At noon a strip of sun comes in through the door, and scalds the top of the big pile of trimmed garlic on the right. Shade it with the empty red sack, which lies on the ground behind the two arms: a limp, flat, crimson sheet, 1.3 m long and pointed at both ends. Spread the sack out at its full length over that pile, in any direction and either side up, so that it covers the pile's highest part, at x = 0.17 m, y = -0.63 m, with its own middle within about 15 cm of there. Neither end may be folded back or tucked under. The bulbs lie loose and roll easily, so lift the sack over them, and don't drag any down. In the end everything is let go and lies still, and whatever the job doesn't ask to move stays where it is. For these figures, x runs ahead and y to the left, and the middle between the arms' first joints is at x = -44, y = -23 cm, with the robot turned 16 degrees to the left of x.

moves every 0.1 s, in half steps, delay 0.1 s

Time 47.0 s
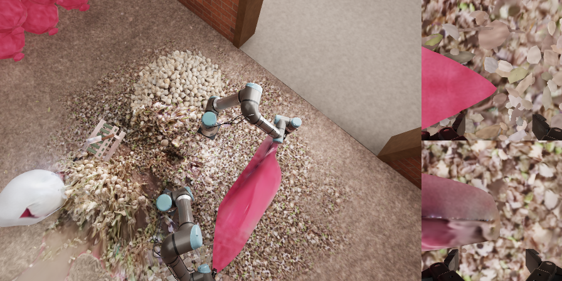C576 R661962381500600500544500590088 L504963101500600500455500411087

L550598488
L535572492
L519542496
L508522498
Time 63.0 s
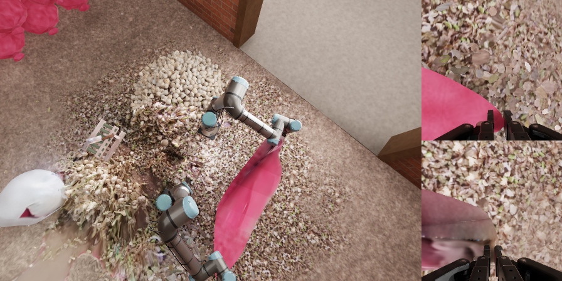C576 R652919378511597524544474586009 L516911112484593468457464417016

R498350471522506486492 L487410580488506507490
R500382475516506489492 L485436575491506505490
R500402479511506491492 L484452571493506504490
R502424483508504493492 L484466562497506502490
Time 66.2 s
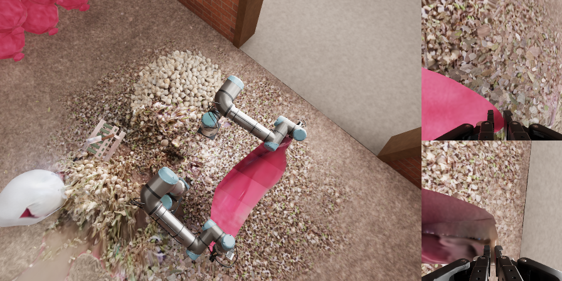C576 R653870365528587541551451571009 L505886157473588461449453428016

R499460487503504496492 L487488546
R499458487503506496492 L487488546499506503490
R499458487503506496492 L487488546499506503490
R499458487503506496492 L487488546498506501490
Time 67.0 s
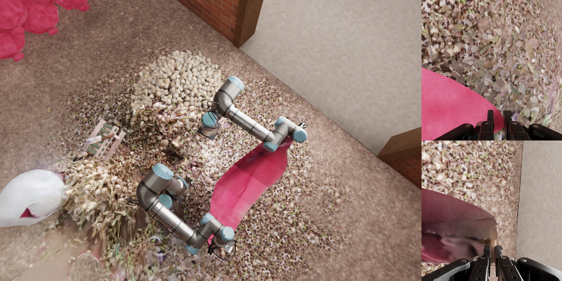C576 R653862361532585542552447567009 L502883168470587461446451431016

R498462488503506496492 L487490546499506503490
R497460486503506496492 L487488546499506503490
R497460486503506496492 L487488546498506501490
R497460486503506496492 L489486545498506501490
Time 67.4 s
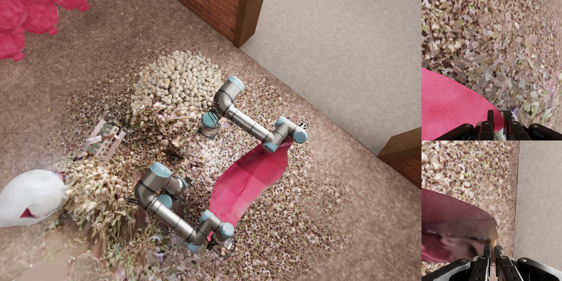C576 R653859360533584542553446565009 L500882173469587461445450432016

R497460486503506496492 L489486545
R497466490 L489490538
R497466490 L491490537498504501490
R497468490501504497492 L492490534
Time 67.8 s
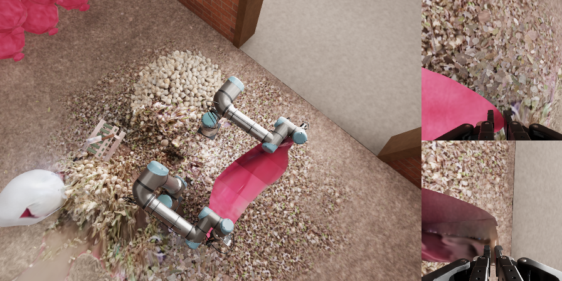C576 R652855358535583543554445563009 L499880178468587462444450434016

R497470490 L492492534498506501490
R497472490501504497492 L492492532
R497472490 L493492529
R495474491501504497492 L492492527
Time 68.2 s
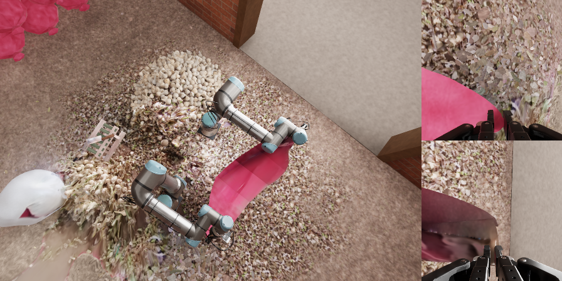C576 R652852357536583543555444562009 L498879182467586462443449435016

R496476493 L494492526500504500490
R496478493502504499492 L495494524
R497478495 L496494521
R497480495 L497496520
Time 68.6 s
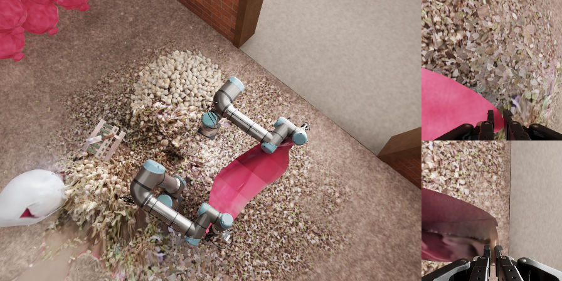C576 R652850356537582542555443561009 L497878185466586462442449436016

R497482495501504497492 L496496518501502502490
R497484495 L497496515
R498486497 L496496514
R498486497 L498496513
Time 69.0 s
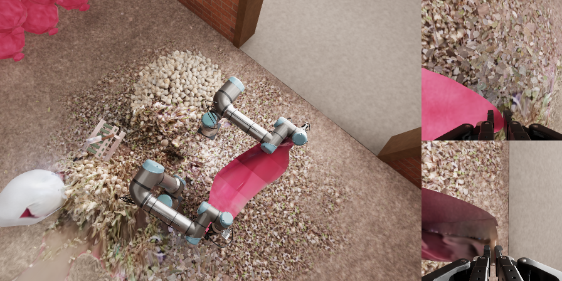C576 R652849355538582543556443560009 L497877187466586462442449437016

R496488497 L498498513498502501490
R496488497 L499498510
R496488497 L499498510
R497486499 L498498508
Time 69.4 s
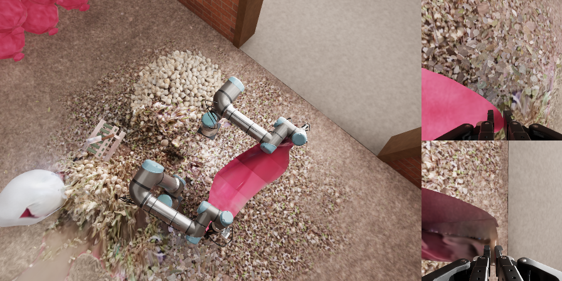C576 R652848355539582542556442560009 L496877188465586462442449437016

R499486498 L498498508
R499488498 L499498507
R499488498500502500492 L499498507
R499490498 L499498507
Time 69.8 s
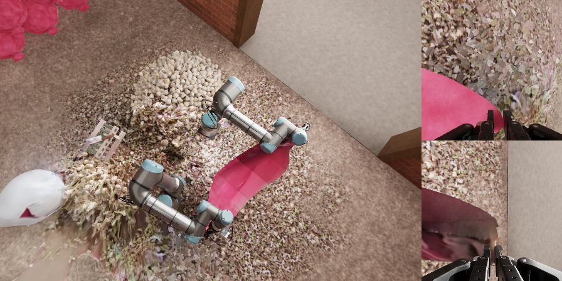C576 R652847354539582542556442560009 L496877189465586462441448438016

R499490498 L498498508
R498490497 L498498508
R498490497 L499498510500502500490
R499492498 L499498507
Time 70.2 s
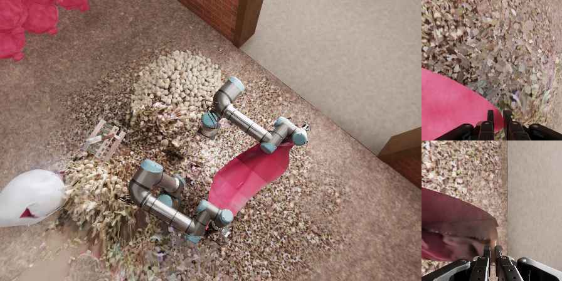C576 R652846354539582542556442559009 L496876190465586462441448438016

R499494498 L500498504
R497496499 L500500504
R498496501
R498496501
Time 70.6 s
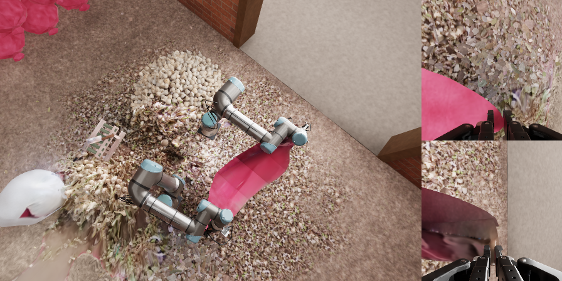C576 R652846354539582542557442559009 L496876191464586462441448438016

hold
hold
hold
hold
R500492496501502497492 L499498510
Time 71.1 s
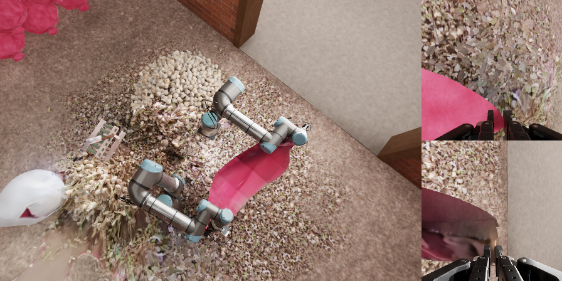C576 R651845354539582542557442559009 L496876191464586462441448438016

R498486492503504496492 L496494521500504500490
R498480488503506496492 L492492532
R496476484503506496492 L490488540498506501490
R496474484503506498492 L488486544498506501490
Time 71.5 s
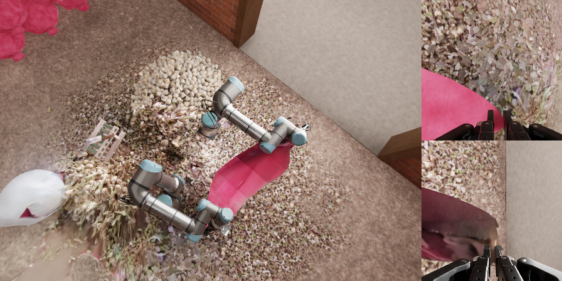C576 R651843353541581542557441558009 L495876194464586463440448439016

R495472482503506498492 L487486546498506501490
R496472481503506498492 L487486546498506501490
R496472481503508498492 L487486546498506501490
R497478486502506499492 L489488538500506500490
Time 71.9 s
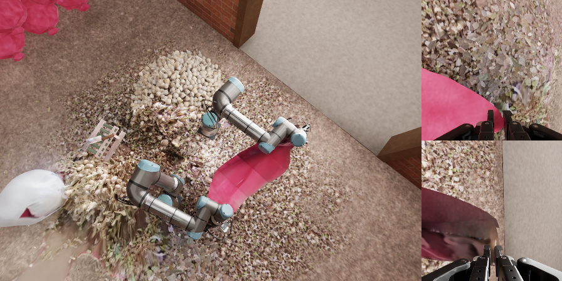C576 R650840351543580542557440556009 L494875199462585463439448440016

R497478486502506499492 L489488538500506500490
R496478484502506499492 L490488540500506500490
R495476482502506499492 L489488543498506501490
R495476482502508499492 L489488545498508501490
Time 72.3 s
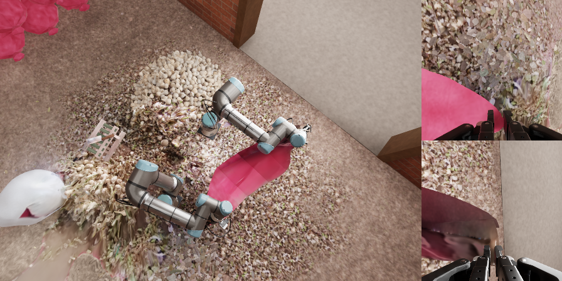C576 R650837349544580541558440554009 L492873204461585464438447442016

R494474481503508496492 L489488545498508501490
R494474481503508496492 L489488545498508501490
R494474481503508496492 L487488546500508500490
R494474481503508498492 L487488546500508500490
